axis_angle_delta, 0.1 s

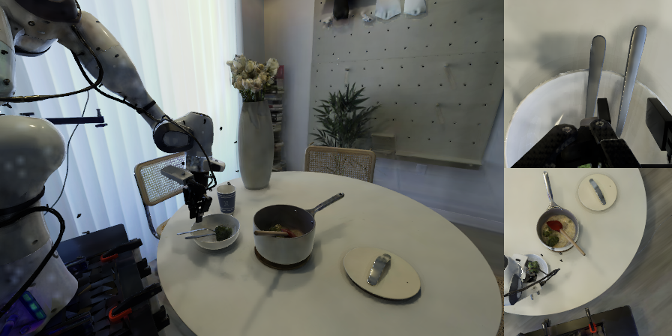R 407 117 113, -18 -6 -98, -19 98 -2, 29. Camera 158 -586 559, 53 77 -35, 82 -58 -2

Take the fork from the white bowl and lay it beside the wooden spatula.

position: -0.3 0.0 -0.1; rotation: 0.78 0.63 -0.03 0.7; gripper: 2.9
